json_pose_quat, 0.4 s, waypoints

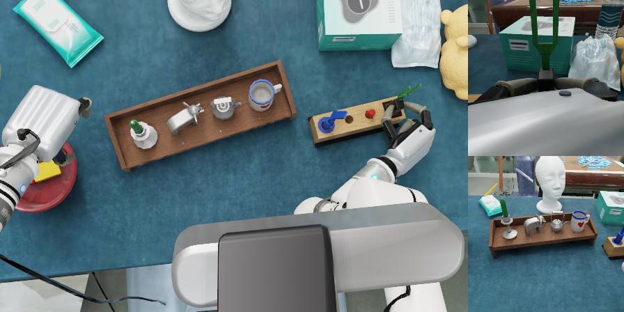R 431 -378 97, 97 12 -21, 12 -99 -3, 16, tips -6 78 129, -6 121 135, -13 89 82, -31 89 77, -50 95 73. L 403 220 284, -4 -10 -99, 91 -42 1, 62, tips -6 53 131, -6 135 139, 6 83 82, 24 84 76, 43 90 74. Camera 210 -16 1111, 15 -2 -99, -12 -99 0
{"right": {"position": [0.431, -0.378, 0.097], "rotation": [0.047, -0.777, -0.036, -0.627], "gripper": 0.016, "thumb": [-0.006, 0.078, 0.129], "index": [-0.006, 0.121, 0.135], "middle": [-0.013, 0.089, 0.082], "ring": [-0.031, 0.089, 0.077], "little": [-0.050, 0.095, 0.073]}, "left": {"position": [0.403, 0.220, 0.284], "rotation": [0.031, 0.841, 0.538, -0.042], "gripper": 0.062, "thumb": [-0.006, 0.053, 0.131], "index": [-0.006, 0.135, 0.139], "middle": [0.006, 0.083, 0.082], "ring": [0.024, 0.084, 0.076], "little": [0.043, 0.090, 0.074]}}

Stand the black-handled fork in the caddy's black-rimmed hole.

{"right": {"position": [0.431, -0.377, 0.085], "rotation": [0.048, -0.778, -0.038, -0.625], "gripper": 0.000}, "left": {"rotation": [0.031, 0.842, 0.538, -0.042], "gripper": 0.068, "index": [-0.006, 0.134, 0.139]}}
